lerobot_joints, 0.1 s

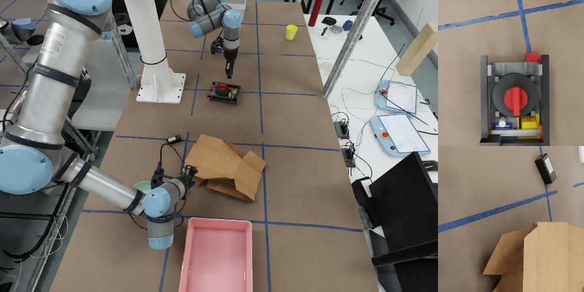R joints 65 -110 74 35 141 -79, 280 -672 135, 22 67 -71, 21 67 71, 50. L joints -28 -151 -88 -75 -109 120, 406 -61 173, 0 0 -100, 19 98 0, 34. Camera 413 -1115 1010, -4 57 -82, 100 6 0
{"right_j1.pos": 64.8, "right_j2.pos": -110.3, "right_j3.pos": 73.5, "right_j4.pos": 34.8, "right_j5.pos": 141.2, "right_j6.pos": -78.9, "right_grip.pos": 57, "left_j1.pos": -27.6, "left_j2.pos": -151.4, "left_j3.pos": -87.5, "left_j4.pos": -74.6, "left_j5.pos": -108.7, "left_j6.pos": 120.2, "left_grip.pos": 39}

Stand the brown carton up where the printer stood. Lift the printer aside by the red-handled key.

{"right_j1.pos": 61.8, "right_j2.pos": -110.8, "right_j3.pos": 74.2, "right_j4.pos": 34.8, "right_j5.pos": 138.1, "right_j6.pos": -78.8, "right_grip.pos": 57, "left_j1.pos": -27.0, "left_j2.pos": -150.7, "left_j3.pos": -87.7, "left_j4.pos": -75.2, "left_j5.pos": -108.2, "left_j6.pos": 119.8, "left_grip.pos": 39}
